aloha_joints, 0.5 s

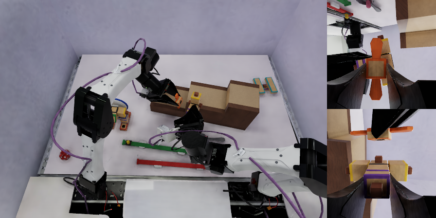R joints 71 79 35 27 57 -74, 257 -61 196, 96 21 -16, 16 3 99, 31. L joints -26 120 108 -75 45 -88, 309 -2 187, -27 -66 -70, 89 -45 8, 31. Camera -110 32 836, 51 2 -86, 1 -100 -2
[-0.460, 2.086, 1.887, -1.311, 0.789, -1.535, 0.37, 1.238, 1.381, 0.609, 0.464, 0.987, -1.297, 0.38]

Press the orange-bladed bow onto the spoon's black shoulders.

[-0.461, 2.088, 1.898, -1.327, 0.790, -1.536, 0.00, 1.327, 1.541, 0.543, 0.913, 1.175, -1.668, 0.00]
